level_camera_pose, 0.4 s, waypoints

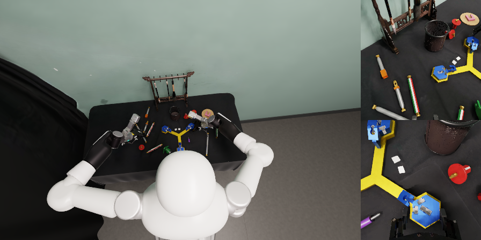R 71 1233 542, -55 80 24, 41 1 91, 56. L -291 1117 450, 39 78 49, 81 -3 -59, 29. Camera 1267, -2 90 44, 100 2 0
R518808385445580524541501591056 L427779363539578549581497441029

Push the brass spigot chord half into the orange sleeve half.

R542786372446574540559500581056 L423791375516592536593498464028
